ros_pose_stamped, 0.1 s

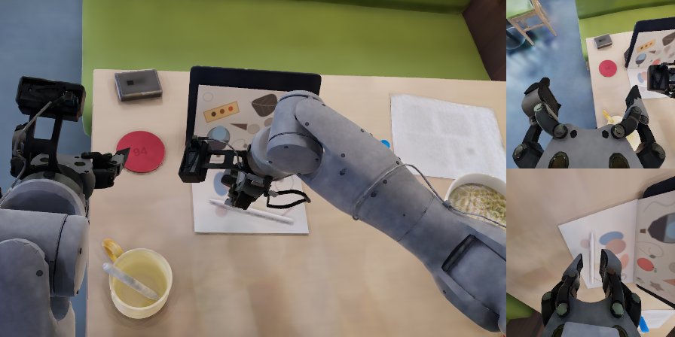R 456 -15 52, 6 19 -98, 95 -30 0, 31. L 462 238 222, 81 -12 -58, -14 -99 0, 121. Camera 101 190 840, 44 -27 -85, -15 -96 23
right_pose: {position: {x: 0.4564, y: -0.0146, z: 0.0517}, orientation: {x: -0.803, y: -0.587, z: -0.080, w: 0.060}}
right_gripper: {position: 0.0310}
left_pose: {position: {x: 0.4616, y: 0.2380, z: 0.2223}, orientation: {x: 0.886, y: -0.064, z: 0.458, w: 0.033}}
left_gripper: {position: 0.1206}

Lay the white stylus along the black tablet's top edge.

right_pose: {position: {x: 0.4586, y: -0.0160, z: 0.0459}, orientation: {x: -0.804, y: -0.587, z: -0.081, w: 0.057}}
right_gripper: {position: 0.0298}
